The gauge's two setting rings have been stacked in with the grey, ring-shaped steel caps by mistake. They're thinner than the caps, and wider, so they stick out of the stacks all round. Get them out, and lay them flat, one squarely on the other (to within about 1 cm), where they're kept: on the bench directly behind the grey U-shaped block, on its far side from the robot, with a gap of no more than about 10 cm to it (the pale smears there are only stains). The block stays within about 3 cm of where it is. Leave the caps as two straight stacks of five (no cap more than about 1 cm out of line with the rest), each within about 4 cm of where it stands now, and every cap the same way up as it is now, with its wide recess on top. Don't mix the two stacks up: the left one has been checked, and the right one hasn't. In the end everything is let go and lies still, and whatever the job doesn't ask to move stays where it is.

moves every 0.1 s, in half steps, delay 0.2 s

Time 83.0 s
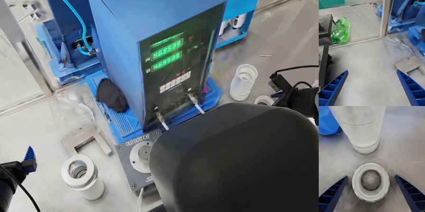C561 R592736377463582543575499566095e619671282 L397699321483557580598500521102e449694228

R498502499500500500460
R497500501500500500460
R498500499500500500460
R498490499
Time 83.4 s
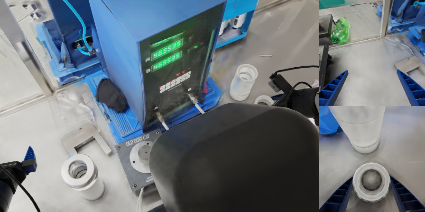C561 R592736377462582543575500566070e619671283 L397699321483557580598500521102e449694228

R498478499
R501466503
R501468507
R502482505
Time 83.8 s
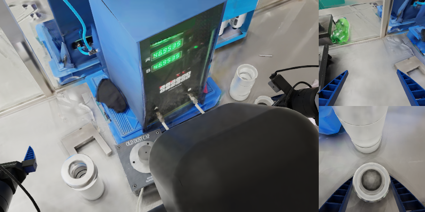C561 R591735377462583542575500566070e619670282 L397699321483557580598500521102e449694228

R501492503
R501494503
R501494503
R501494503
R501494503
R501496503
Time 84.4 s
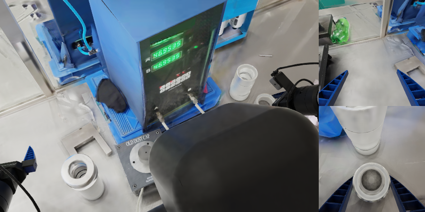C561 R591732377463582543575500566070e620669282 L397699321483557580598500521102e449694228

hold
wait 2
R515458531506504496490e510486513
R542360593520512489490e532454547
R551274638535518485490e544424569
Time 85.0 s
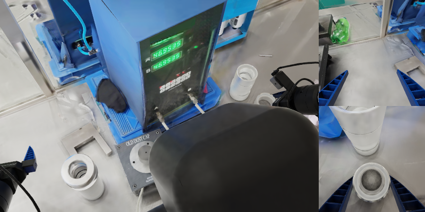C561 R592731378463582543575500566070e621668284 L397699321483557580598500521102e449694228

R531294614533512488490e534430558
R508404547516502494490e514468528
R501484507
hold
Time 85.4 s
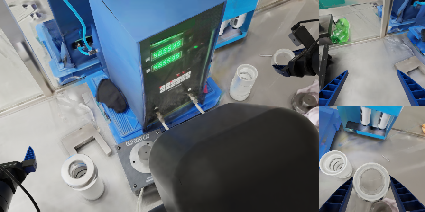C561 R599696398473575561581483557070e627657293 L397699321483557580598500521102e449694228

hold
hold
R461506498494496504490e495500517
R380512489479488513490e487496555
R329512478469480515490e479486583
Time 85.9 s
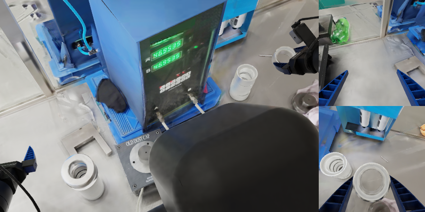C561 R598695398473576560581483557070e627656295 L397699321483557580598500521102e449694228

R362502477477482507490e480484570
R441498490491490500490e490492533
R487500499
R500502500
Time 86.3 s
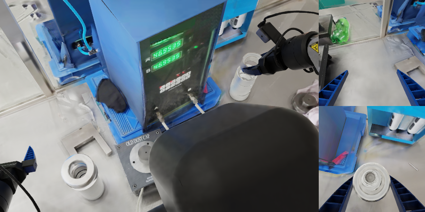C561 R573697394463582544576500566070e624655306 L397699321483557580598500521102e449694228

hold
hold
R500512500
R500524500
R500532500e510486491
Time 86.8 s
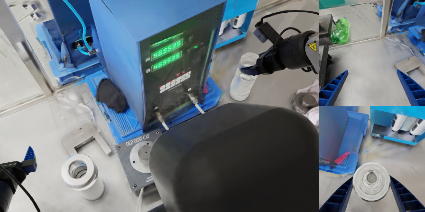C561 R572697394462582543575500566070e624654307 L397699321483557580598500521102e449694228

R503526499e515478491
R506522496
R503516499
R502512501
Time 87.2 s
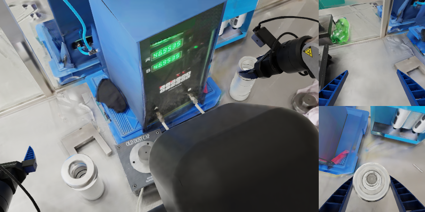C561 R572702394462582543575500567070e625653306 L397699321483557580598500521102e449694228

R502506501500502500533e505490498
R502502501500502500533e505490498
R502504496500500500527
R501508494498500499508
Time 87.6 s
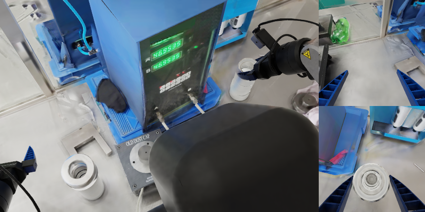C561 R572703395462582544575500566085e625652306 L397699321483557580598500521102e449694228

R502504496
hold
hold
R505492493
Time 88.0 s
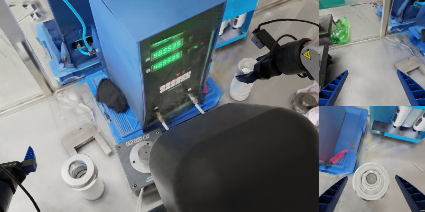C561 R572704394462582543575500566102e625652306 L397699321483557580598500521102e449694228

R509482489
R512476488
R514474489
R514474489e516470487
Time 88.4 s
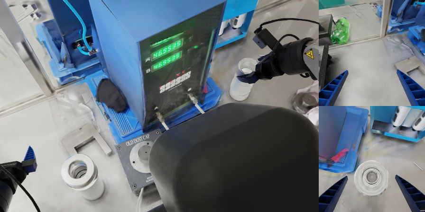C561 R573702393462582543575500566102e626651305 L397699321483557580598500521102e449694228

R514474489e518466488
R514476489
R512476488
R508484492
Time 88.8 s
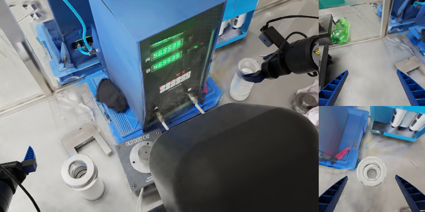C561 R575697390462582543575500566102e629646303 L397699321483557580598500521102e449694228

R504494500
hold
hold
R511488490e505498489
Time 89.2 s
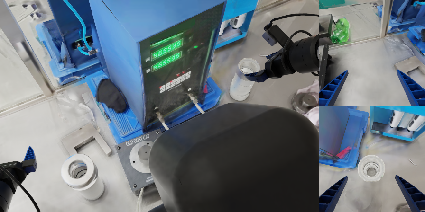C561 R576694389463582543575500566102e630645301 L397699321483557580598500521102e449694228

R530460467e513492466
R546438450e517486451
R542446459e515486456
R523476482e508492477
R507496494
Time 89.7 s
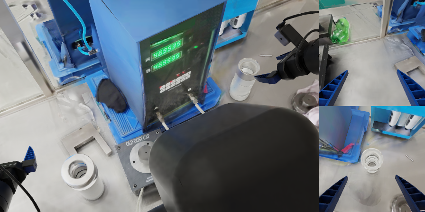C561 R581687383462582543575500566102e632644296 L397699321483557580598500521102e449694228

hold
hold
hold
L500496500e494498498
